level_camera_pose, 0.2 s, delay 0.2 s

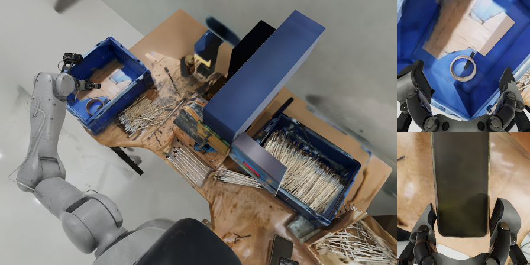R 307 1145 -150, 16 84 52, 96 0 -29, 88. L -488 1027 594, 5 87 50, 99 1 -11, 108. Camera 1205, 0 94 34, 100 0 0
R577786212516584552596500471088 L378757398505587550599501489108

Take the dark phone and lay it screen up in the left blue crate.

R571785220514583555598497480047 L384757393515584552597498476108
